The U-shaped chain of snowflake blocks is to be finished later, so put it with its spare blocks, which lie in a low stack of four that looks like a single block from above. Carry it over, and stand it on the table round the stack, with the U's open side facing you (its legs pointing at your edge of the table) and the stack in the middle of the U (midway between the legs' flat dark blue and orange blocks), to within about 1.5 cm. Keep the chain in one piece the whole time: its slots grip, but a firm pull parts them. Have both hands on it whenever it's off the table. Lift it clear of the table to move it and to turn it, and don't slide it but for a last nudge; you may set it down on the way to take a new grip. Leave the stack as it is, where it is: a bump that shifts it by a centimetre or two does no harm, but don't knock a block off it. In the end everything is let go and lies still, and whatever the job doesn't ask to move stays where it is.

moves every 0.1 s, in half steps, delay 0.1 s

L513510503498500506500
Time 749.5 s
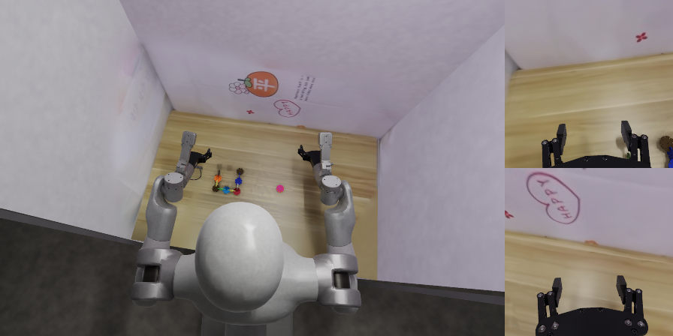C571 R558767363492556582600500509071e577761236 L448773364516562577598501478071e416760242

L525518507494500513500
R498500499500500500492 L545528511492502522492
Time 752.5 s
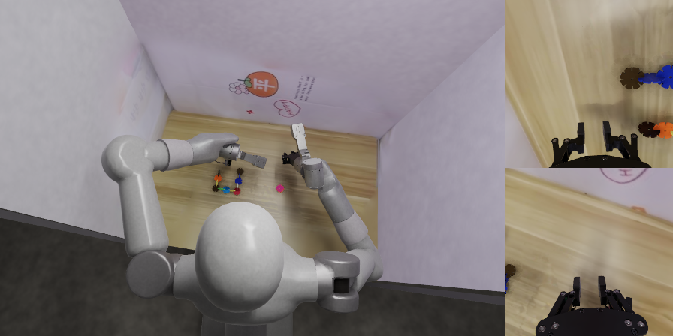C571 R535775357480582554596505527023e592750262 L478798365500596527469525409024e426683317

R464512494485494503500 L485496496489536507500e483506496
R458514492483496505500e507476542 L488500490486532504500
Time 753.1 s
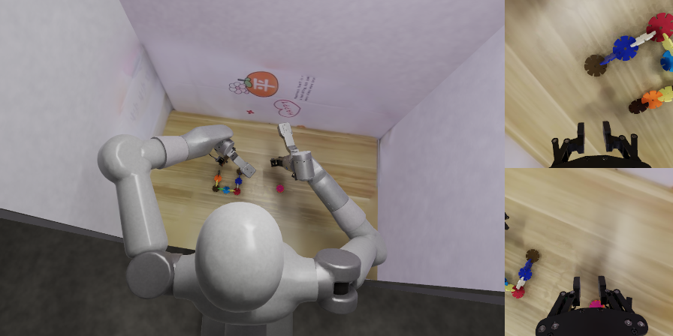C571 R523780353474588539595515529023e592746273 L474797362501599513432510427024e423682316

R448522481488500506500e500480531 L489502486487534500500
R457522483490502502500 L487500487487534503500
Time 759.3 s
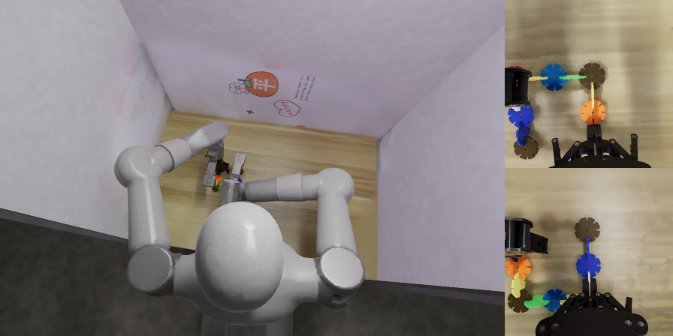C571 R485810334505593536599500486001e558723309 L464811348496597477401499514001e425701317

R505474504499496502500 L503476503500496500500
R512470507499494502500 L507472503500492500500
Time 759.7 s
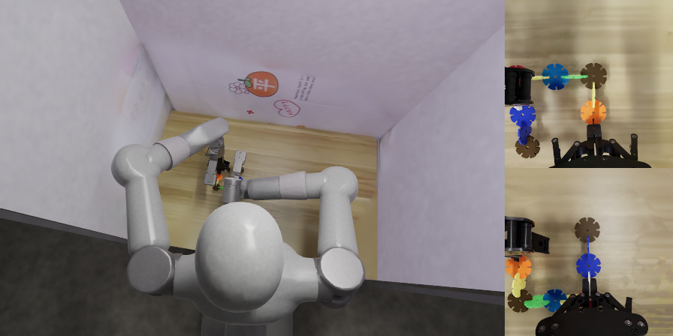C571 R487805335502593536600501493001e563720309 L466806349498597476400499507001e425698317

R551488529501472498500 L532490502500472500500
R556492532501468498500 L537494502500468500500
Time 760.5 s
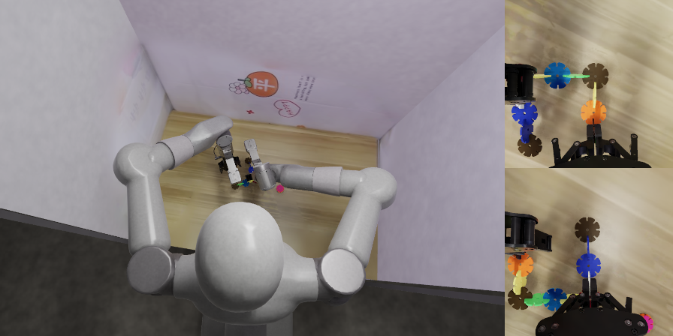C571 R504803347484593532591501541001e585709306 L480804349508597479409499459001e427698318

R540502533501468498500 L536502493498468499500
R539502531501468498500 L536502493500468497500
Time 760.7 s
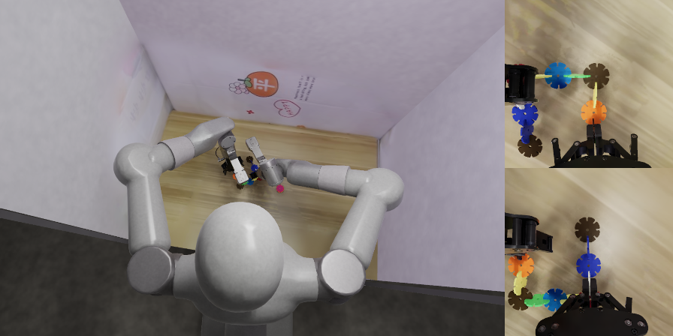C571 R507803350480593531585501553001e588707305 L483804349511597480414499448001e427698318

R536502529500468497500 L535504492500466497500
R533502529498468499500 L533504491498466499500
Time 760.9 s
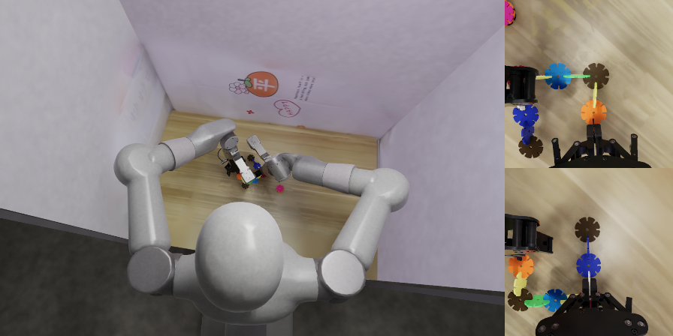C571 R510804352476593528578501563001e590704304 L487805348514597481422499438001e427698318

R529502528500468500500e511488496 L532504492498466499500
R527504527501470498500e507490498 L532504492500466497500
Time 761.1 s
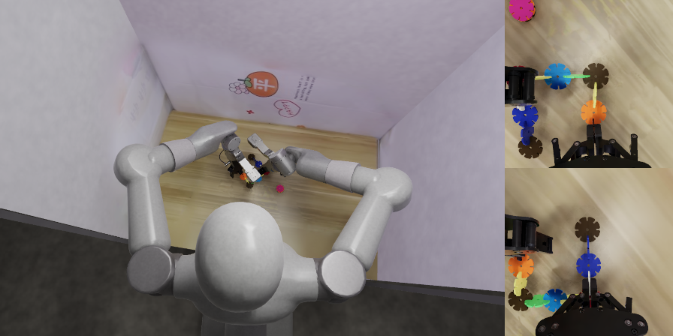C571 R513804355473593524569501573001e591703304 L490805348516597483431499428001e426699317

R516502515500484500500 L518504494501482498500
R513504513498484499500 L515504494500484500500
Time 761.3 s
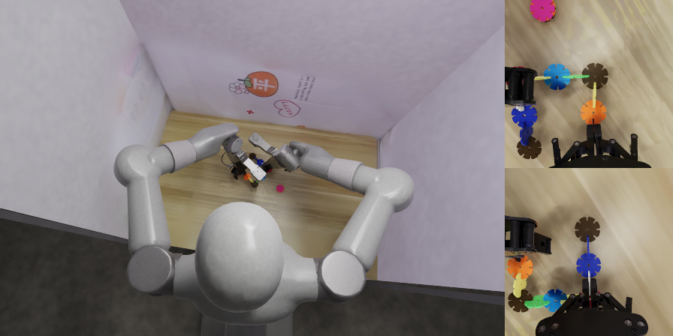C571 R514804357471593522563501577001e591702304 L492805347518597485436499423001e426700317

R510506513500476500500 L518506494500476500500
R507504516501480498500 L519506492500480497500
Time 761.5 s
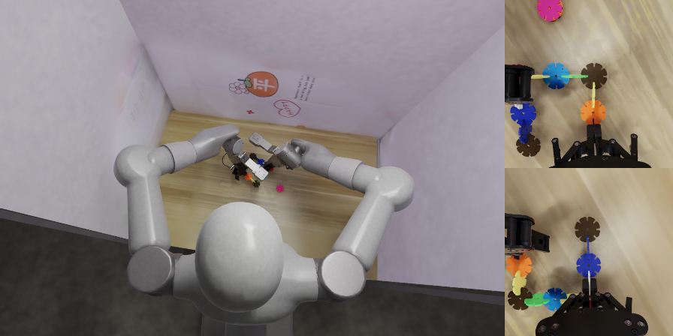C571 R515805358469593519556501583001e590701304 L494806347518597487444499417001e426700317

R504504511501484498500 L513506493500482497500
R498504512500482500500 L512506494498480499500
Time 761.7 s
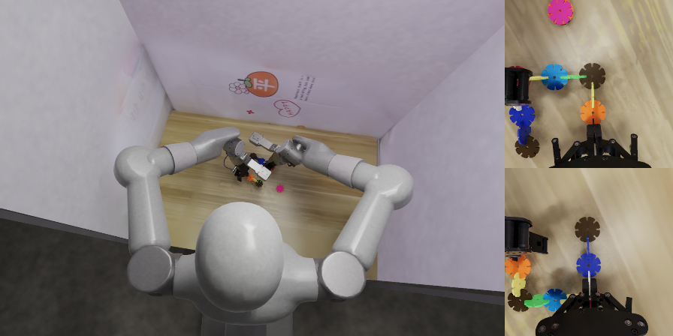C571 R516806359469593518551501586001e589700305 L495807346520597488449500414001e425701317

R500506510500480500500 L512506492498480499500
R500504510501484498500 L509506495501484498500
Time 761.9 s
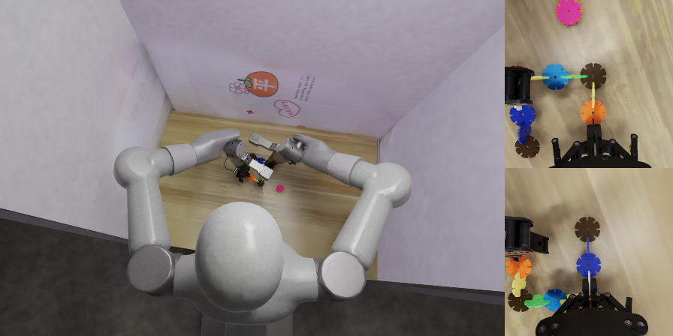C571 R515806360467593515544501590001e588699306 L496807346521597489456499410001e425702317

R501504506500488500500 L508506496500488500500
R499504507500488500500 L508504496498490499500
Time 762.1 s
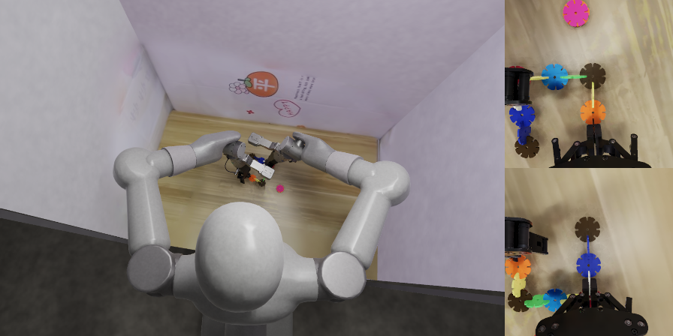C571 R515807361466593514540501592001e586699307 L497808345521597490460499408001e424703317

R502502504 L507502498500494497500
hold
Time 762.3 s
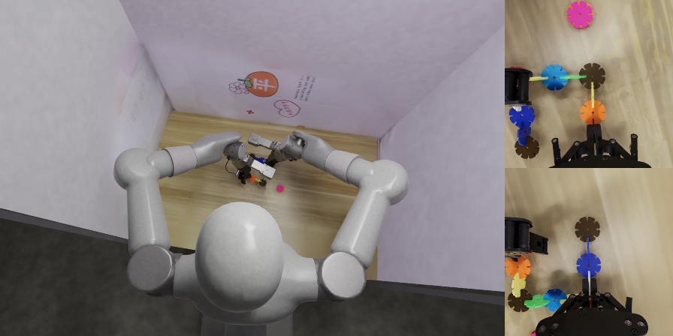C571 R515807361466593513538501593001e586699307 L497808345522597491462500408001e424703316

hold
hold
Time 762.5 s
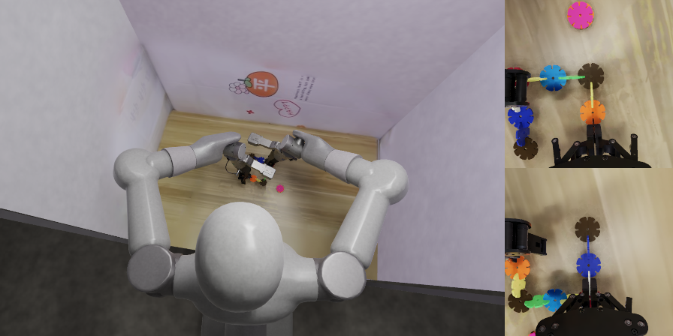C571 R516807361466593513538501593001e585699307 L498808345522597491462500407001e424703316

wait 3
R500506500 L500506500
R500512500 L500512500
R500514500 L499514502
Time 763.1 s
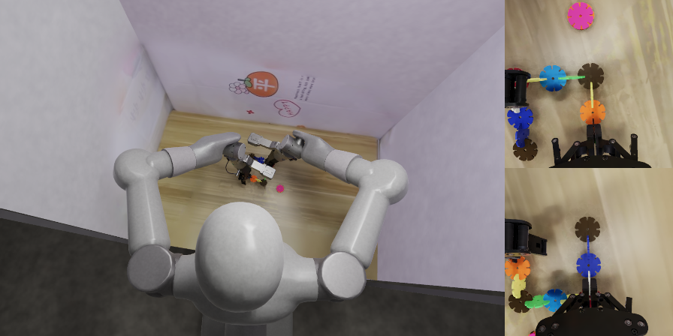C571 R515808361466593513537501593002e585699307 L498809345522597490462500407001e424704316

R500514500 L499512502
R500514500 L499514502
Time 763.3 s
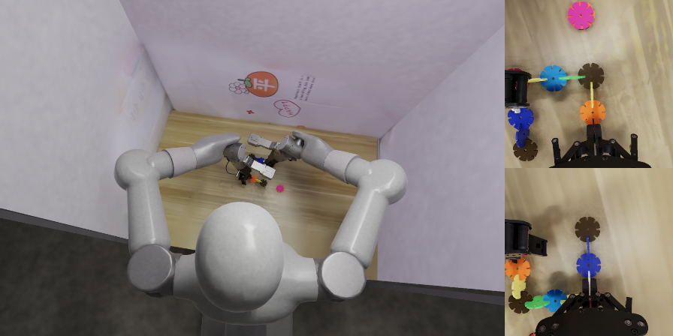C571 R515809361466593513537501593002e585700308 L498810345523597490462500407001e424705316

R501510498 L499510502
R501506498 L499504502
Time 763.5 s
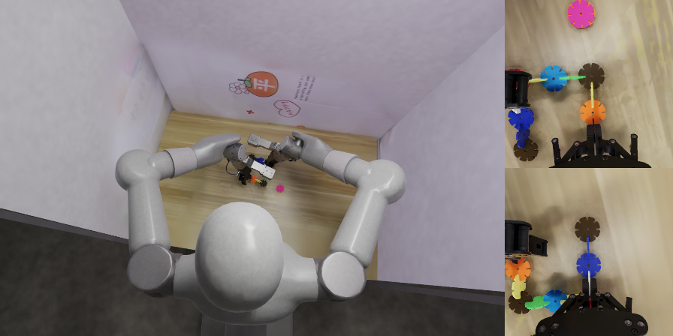C571 R515810361466593513537501593002e585700308 L498811345523597490462499407001e425705316

hold
hold
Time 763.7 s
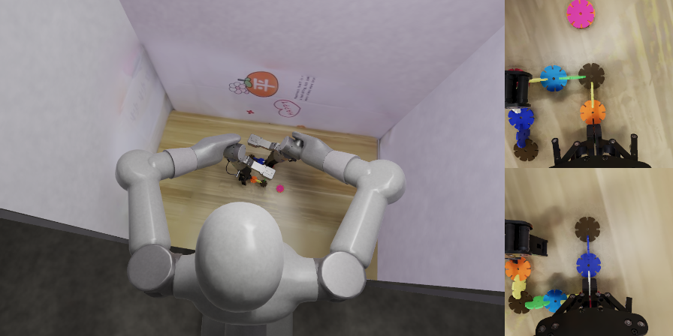C571 R515810361466593513537501593002e585700308 L498811345522597490462500407001e425705316

hold
R502502501500502500521 L499500502502500501522
R502500501500502500521 L499500502502500501522
R500500500500500500515 L500500500500500500516
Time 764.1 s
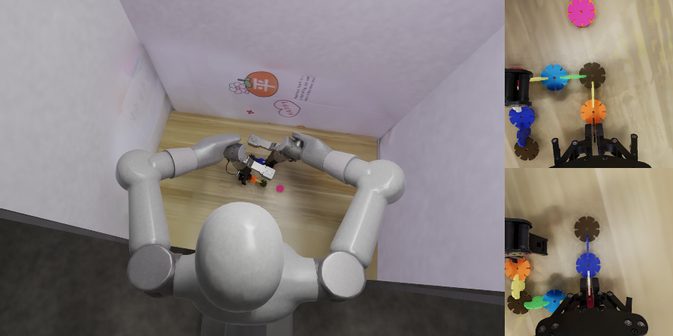C571 R515810361466593513538501593019e585700308 L498811345522597491462500407019e425705316

hold
hold
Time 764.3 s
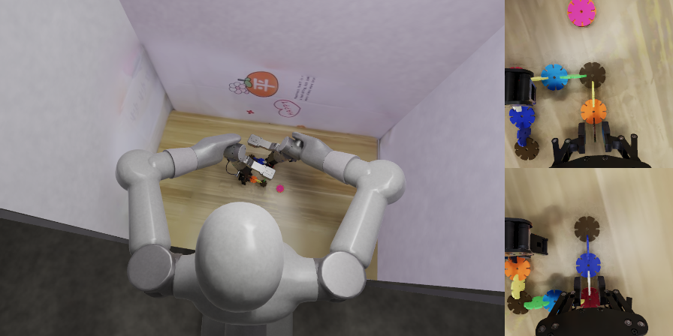C571 R515810361466593513538501593022e585700308 L498811345522597491462500407022e425705316

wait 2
R504486498 L497488500
R508474496 L494474501
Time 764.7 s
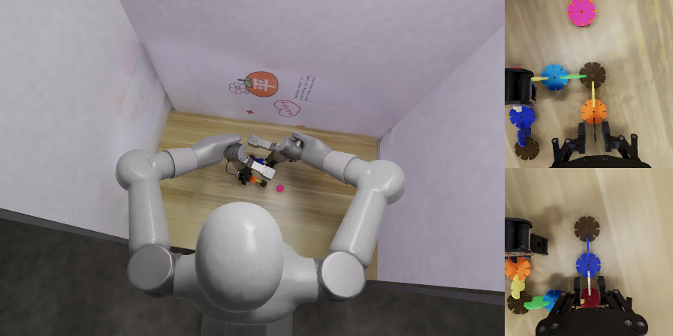C571 R515810361466593513537501593022e585700307 L497811345522597491462500407022e424704316

R515460497 L492460504
R518452497 L491450505
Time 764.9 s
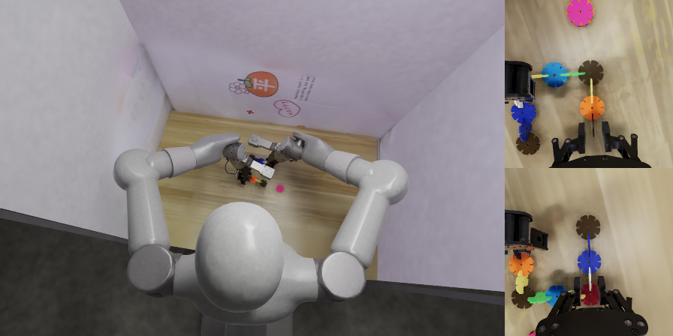C571 R517806360467593513537501593022e587698307 L496807345522597491462500407022e423702316

R536464488 L469462516
R553478479 L450478527
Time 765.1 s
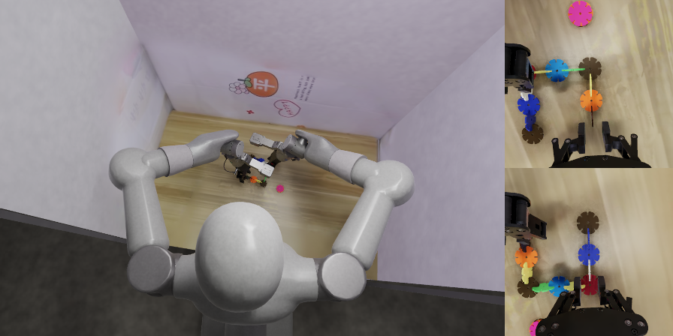C571 R519802359466593513537501593022e590695305 L494803346522597490462500408022e420700316

R560486464 L443486539
R555484454500502497500 L447486550
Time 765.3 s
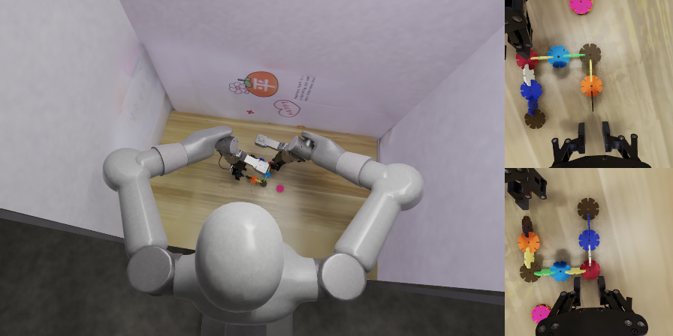C571 R525801355467593513537501593022e595693301 L489801350522597490462500408022e418698315

R541486462 L459488544500498500500
R521490452497502495500e535502469 L476492552500498497500
